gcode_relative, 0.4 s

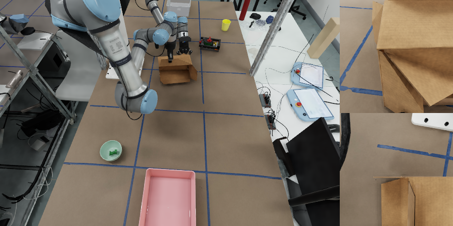R 350 -113 186, -2 4 -100, -15 99 4, 4. L 458 53 47, 11 -70 -70, -99 -16 0, 0. Camera 413 -1115 1010, -4 57 -82, 100 6 0

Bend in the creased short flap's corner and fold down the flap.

T1 G91 G1 X0.0 Y0.0 Z0.0 A0.0 B0.0 C0.0 S0.0
T2 G91 G1 X-4.0 Y-1.4 Z5.3
